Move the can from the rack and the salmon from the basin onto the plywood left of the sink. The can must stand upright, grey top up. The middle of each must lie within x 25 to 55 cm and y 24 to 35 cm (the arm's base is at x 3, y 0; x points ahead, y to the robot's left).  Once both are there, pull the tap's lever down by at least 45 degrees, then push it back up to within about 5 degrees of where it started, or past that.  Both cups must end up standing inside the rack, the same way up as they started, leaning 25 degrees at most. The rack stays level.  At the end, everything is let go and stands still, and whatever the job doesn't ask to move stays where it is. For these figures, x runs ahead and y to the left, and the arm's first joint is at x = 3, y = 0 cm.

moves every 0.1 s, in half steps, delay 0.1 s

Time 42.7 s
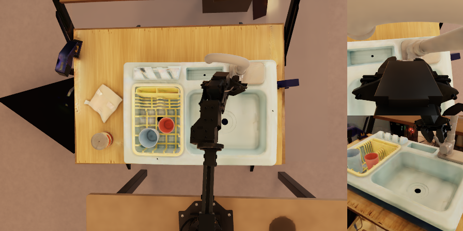C596 R516695268526589538403524510025

R527482498505506499500
R522482499504504498500
R519482500504502498500
R514486499
R507490500
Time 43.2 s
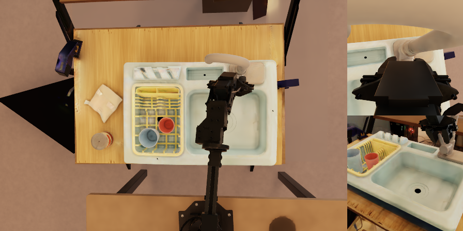C596 R520694267527588538404524513025

R502494501
hold
hold
hold
hold
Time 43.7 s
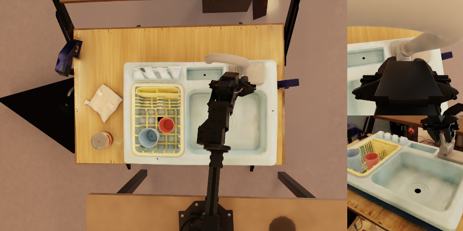C596 R520693267527588539404524513025

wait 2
R491500485497498501500
R483500471493498500500
R481482458496500500526
R481470451498502499526
R469460448500500500515
R456458450
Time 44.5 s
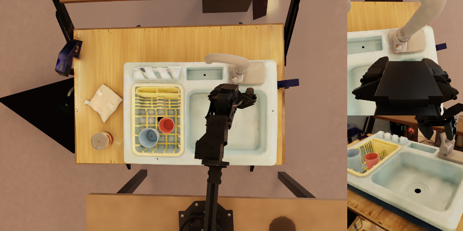C596 R519687259529588537404526513050

R459470463
R467480473
R481494486
R489502495
R492506498
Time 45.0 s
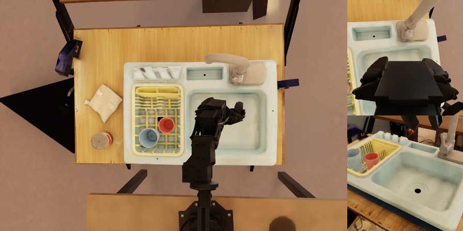C596 R513681253528588538404525513051

R494506499
R492506498
R492506498
R495506497
R498504499
hold
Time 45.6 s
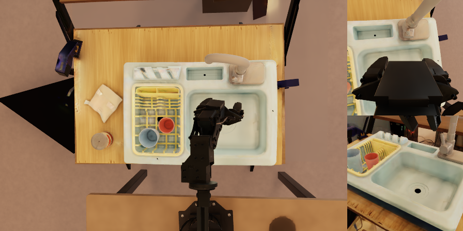C596 R512681252528588538404525512051

hold
hold
hold
hold
hold
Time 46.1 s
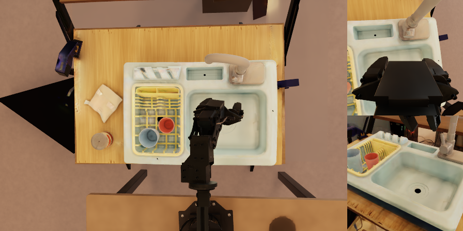C596 R512681252528588538404525513051

hold
hold
hold
hold
hold
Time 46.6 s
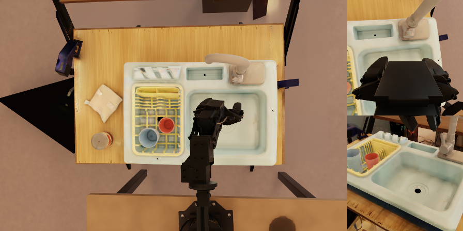C596 R512681252528588538404525513051

hold
hold
hold
hold
hold
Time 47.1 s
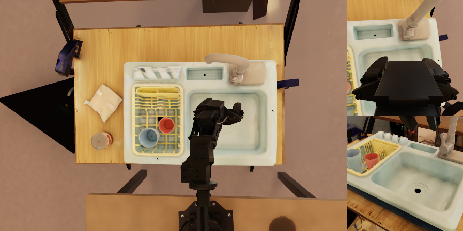C596 R512681252528588538404525513051

done
